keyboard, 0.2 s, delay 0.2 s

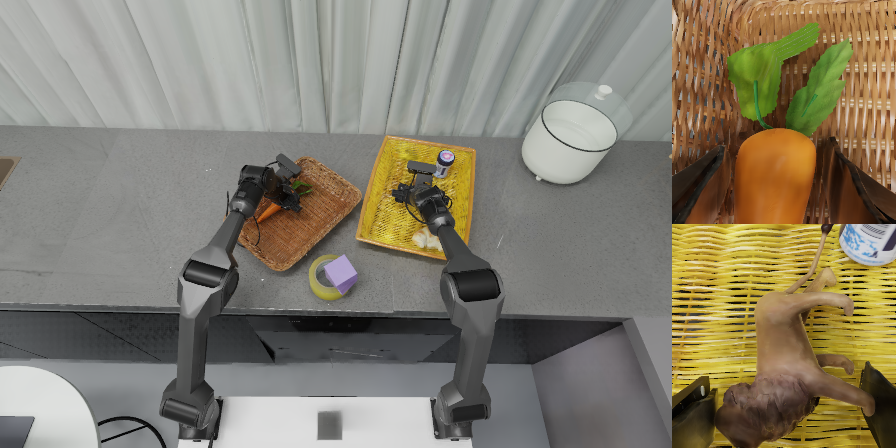R 246 846 633, 12 74 66, 98 2 -20, 73. L -126 838 620, 24 87 44, 72 15 -68, 52. Camera 874, 1 84 53, 100 -1 0

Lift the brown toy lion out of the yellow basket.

R> r2 x41 L> r2 z3
